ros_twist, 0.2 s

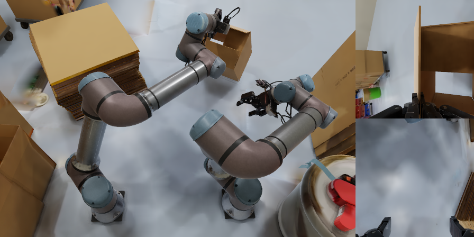R 372 -338 254, 17 62 -77, 20 74 64, 87. L 703 -227 491, 73 -44 -52, -45 26 -85, 4. Camera -335 -2 1211, 57 -2 -82, -2 -100 1

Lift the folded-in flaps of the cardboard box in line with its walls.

right_twist: {linear: {x: 0.000, y: 0.000, z: 0.000}, angular: {x: 0.00, y: 0.00, z: 0.00}}
right_gripper: {position: 0.088}
left_twist: {linear: {x: 0.039, y: -0.035, z: -0.015}, angular: {x: -0.12, y: -0.16, z: -0.17}}
left_gripper: {position: 0.000}
